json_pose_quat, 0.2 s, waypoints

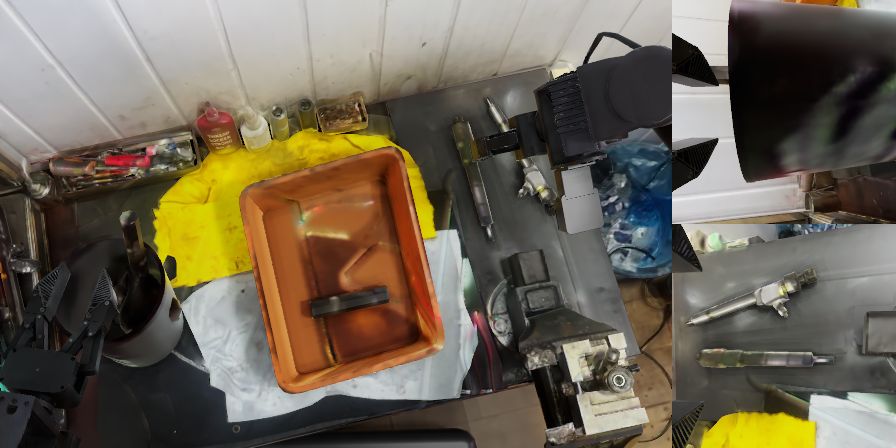R 542 -192 126, 26 5 -97, -21 98 0, 103. L 336 382 202, 94 -13 -33, 14 99 0, 47. Camera 170 65 1073, 26 0 -97, 0 -100 0
{"right": {"position": [0.542, -0.192, 0.126], "rotation": [0.131, -0.103, 0.986, 0.014], "gripper": 0.103}, "left": {"position": [0.336, 0.382, 0.202], "rotation": [0.579, 0.056, 0.812, -0.042], "gripper": 0.047}}

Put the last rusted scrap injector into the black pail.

{"right": {"position": [0.541, -0.192, 0.126], "rotation": [0.131, -0.103, 0.986, 0.013]}, "left": {"position": [0.329, 0.367, 0.220], "rotation": [0.561, 0.088, 0.822, -0.046], "gripper": 0.048}}
